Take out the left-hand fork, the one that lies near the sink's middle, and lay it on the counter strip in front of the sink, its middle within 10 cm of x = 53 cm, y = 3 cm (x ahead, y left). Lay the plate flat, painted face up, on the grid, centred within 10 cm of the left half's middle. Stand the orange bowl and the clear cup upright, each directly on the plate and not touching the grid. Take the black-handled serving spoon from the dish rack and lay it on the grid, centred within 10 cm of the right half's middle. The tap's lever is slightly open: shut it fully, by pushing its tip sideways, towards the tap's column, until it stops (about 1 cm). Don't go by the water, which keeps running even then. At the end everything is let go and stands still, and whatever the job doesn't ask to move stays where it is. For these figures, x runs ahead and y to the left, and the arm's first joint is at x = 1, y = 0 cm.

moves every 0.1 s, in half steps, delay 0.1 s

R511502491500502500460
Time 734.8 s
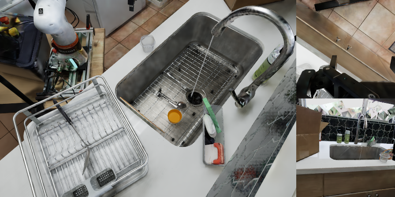C563 R481656454491599491513510599088e374559434

R522504482500506497460
R545506463499512496460
R565508446499518493467
R569508440498520494476
R577510436498522494486
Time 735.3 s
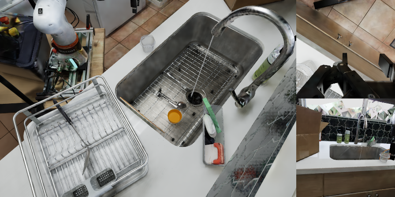C563 R485657450492599492518509598052e376559434

R581510435498524494495
R586510431496524493500
R566508448498518494500
R566508448498518494500
R570508444498520494500
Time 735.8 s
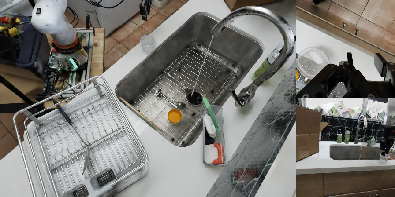C563 R498659439495600493529508595042e386557435

R580508436496524493500
R563506448496518495500
R566510445496518495500
R570512444496520493500
R580514436496522493500
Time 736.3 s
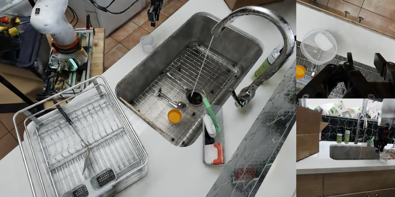C563 R509660430498600493541507591042e396557433

R563512448498518494500
R563518445498518494500
R566524442498520494500
R574530436496522493500
R559524449496518495500
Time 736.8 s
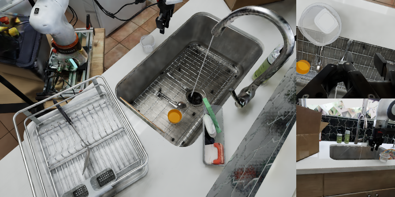C563 R519663421501600493550505587042e405558432

R560532447496516495500
R562540446496518495500
R567546439498520494500
R553538451496516495500
R553546451496514495500
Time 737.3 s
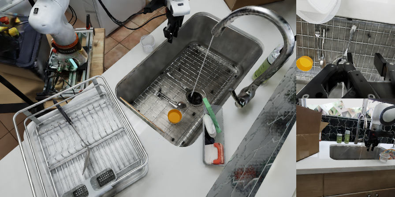C563 R530671412504600493559504581042e417560429

R553554451496516495500
R557562447498516494500
R544550456499514496500
R544556456497512497500
R544562456497512497500
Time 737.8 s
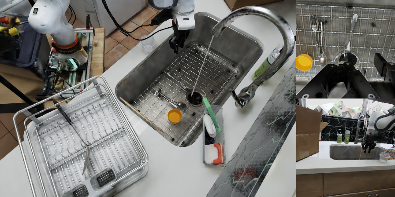C563 R536680405505600492565503576042e426564426

R547570453496514495500
R538556461496512495500
R539562460496512495500
R541564458498512494500
R544572453498514494500
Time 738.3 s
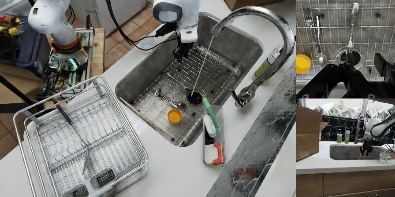C563 R543692399507599491570501572042e437569423

R535558461497510497500
R535562458497510497500
R539566457497510497500
R543572451497510497500
R535558458497508497500
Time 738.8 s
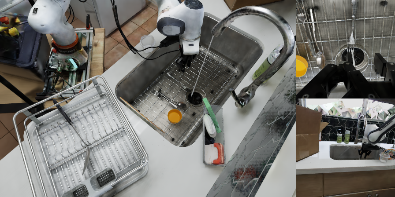C563 R548704393508599491573501568042e445576421

R534558459497506497500
R531550462
R527546464
R526540465
R523536468
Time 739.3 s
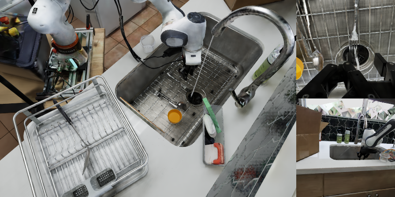C563 R552713388508599490575500566042e452582418

R519530473
R516524476
R515520477
R513518478
R512518477
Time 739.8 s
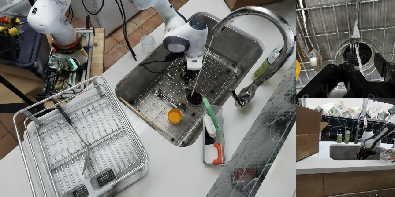C563 R554717385508599490575500566042e455586416

R511518478
R509514482
R507508484
R505504488
R504502489
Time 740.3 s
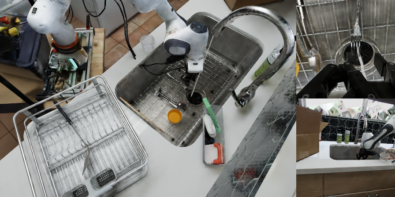C563 R555720384509599490576500565042e457588416

R503502487
R501502489
R502502490
R502502493
R502502496
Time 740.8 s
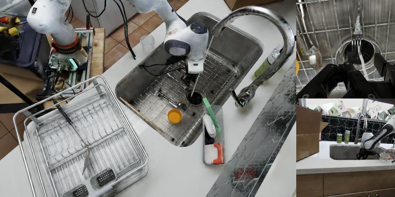C563 R556720382509599489575500566042e457589415

hold
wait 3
R497510503
R496520501
R494536502500502500500
R493548501
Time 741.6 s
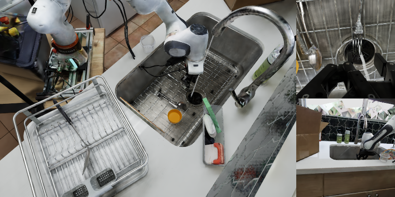C563 R556722382509599489575500566042e458590415

R494540499
R496538498
R499532496
R501522494
R502522493
